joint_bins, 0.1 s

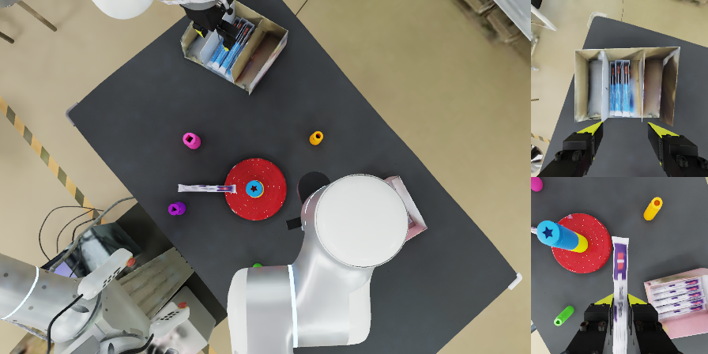R joints 27 -48 -1 91 -41 16 -13, 651 -120 160, -3 -6 -100, 91 -41 0, 16. L joints -17 -50 33 62 22 19 -21, 745 349 153, 0 0 -100, 33 -94 0, 59. Camera 601 -7 845, 3 4 -100, 77 -64 0

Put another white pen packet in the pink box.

127 127 125 126 129 131 138 0 128 128 128 128 128 128 128 180
